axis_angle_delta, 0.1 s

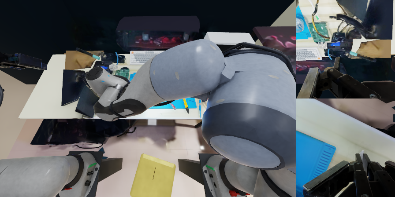R 330 209 40, -2 -1 -100, -43 90 0, 9. L 349 431 399, 49 0 -87, 1 100 1, 88. Camera 73 2 704, 44 2 -90, 2 -100 -2

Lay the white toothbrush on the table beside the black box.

right position: 0.1 2.1 -0.1; rotation: -0.01 -0.94 0.35 0.7; gripper: 0.0
